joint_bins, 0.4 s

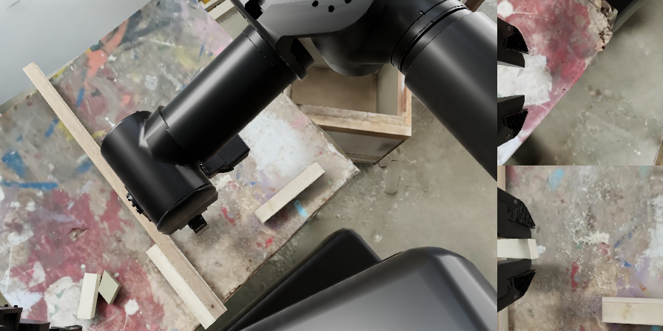R joints -85 -8 109 -93 102 -70 1, 336 6 54, 0 0 -100, -100 2 0, 24. L joints -73 63 -96 -108 -96 -70 -13, 322 309 47, -1 -1 -100, 71 70 -1, 35. Camera 171 3 877, 19 -16 -97, -64 -77 0

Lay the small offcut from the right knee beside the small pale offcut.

133 134 138 136 143 139 115 39 129 124 129 129 138 128 117 110
